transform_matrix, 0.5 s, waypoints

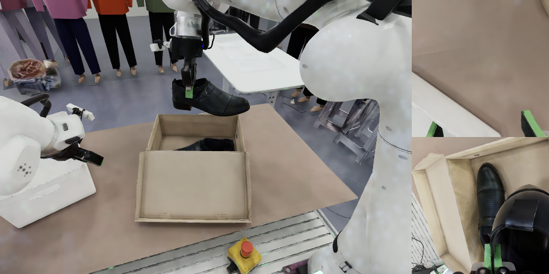R 527 -123 258, -30 14 -94, 85 -40 -33, 4. L 465 227 103, 41 -19 -89, -52 -85 -7, 83. Camera -83 2 617, 72 -22 -66, -28 -96 1
right matrix: 0.427 0.854 -0.298 0.527 0.904 -0.403 0.141 -0.123 0.000 -0.330 -0.944 0.258; gripper: 0.004
left matrix: 0.745 -0.524 0.414 0.465 -0.493 -0.850 -0.187 0.227 0.449 -0.065 -0.891 0.103; gripper: 0.083

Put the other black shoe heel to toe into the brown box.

right matrix: 0.336 0.888 -0.315 0.530 0.942 -0.317 0.109 -0.078 -0.003 -0.333 -0.943 0.208; gripper: 0.000
